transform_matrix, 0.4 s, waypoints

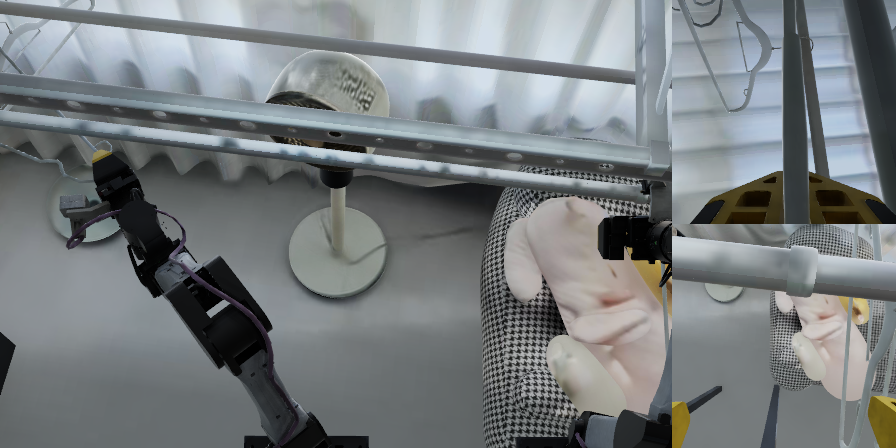R 274 -277 318, 48 0 -88, 1 -100 1, 94. L 456 576 228, 84 53 11, -9 -7 99, 6. Camera -248 179 1445, 43 0 -90, 1 -100 0
right matrix: 0.878 0.008 0.478 0.274 0.012 -1.000 -0.005 -0.277 0.478 0.010 -0.878 0.318; gripper: 0.094
left matrix: -0.533 -0.088 0.841 0.456 0.846 -0.071 0.529 0.576 0.013 0.994 0.112 0.228; gripper: 0.006

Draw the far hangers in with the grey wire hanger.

left matrix: -0.492 -0.134 0.860 0.496 0.871 -0.092 0.483 0.576 0.014 0.987 0.162 0.228; gripper: 0.000
